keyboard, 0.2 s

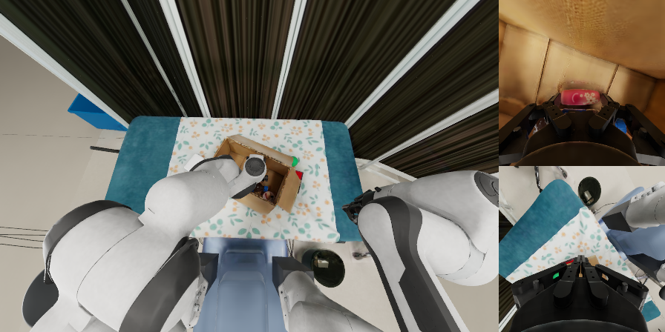R 343 550 60, -7 100 4, -69 -2 -72, 1. L 28 817 247, 2 99 17, 99 1 -14, 85. Camera 842, 1 93 36, 100 -1 0

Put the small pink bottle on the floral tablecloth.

R> x1 L> f1 x1
